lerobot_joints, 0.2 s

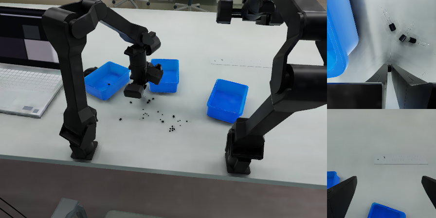R joints 0 70 74 -45 1 0, 351 -232 281, 76 -2 -65, -1 -100 1, 86. L joints -26 101 61 -50 0 70, 268 102 18, 0 0 -100, -99 10 0, 4. Camera -341 -42 557, 70 6 -71, 10 -100 1
{"right_j1.pos": 0.0, "right_j2.pos": 69.7, "right_j3.pos": 74.2, "right_j4.pos": -45.0, "right_j5.pos": 0.9, "right_j6.pos": -0.2, "right_grip.pos": 100, "left_j1.pos": -25.9, "left_j2.pos": 101.5, "left_j3.pos": 60.9, "left_j4.pos": -49.5, "left_j5.pos": -0.2, "left_j6.pos": 70.0, "left_grip.pos": 4}

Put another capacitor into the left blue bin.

{"right_j1.pos": 0.0, "right_j2.pos": 69.7, "right_j3.pos": 74.2, "right_j4.pos": -45.0, "right_j5.pos": 0.9, "right_j6.pos": -0.2, "right_grip.pos": 100, "left_j1.pos": -25.9, "left_j2.pos": 100.0, "left_j3.pos": 62.8, "left_j4.pos": -52.9, "left_j5.pos": -0.3, "left_j6.pos": 69.6, "left_grip.pos": 0}
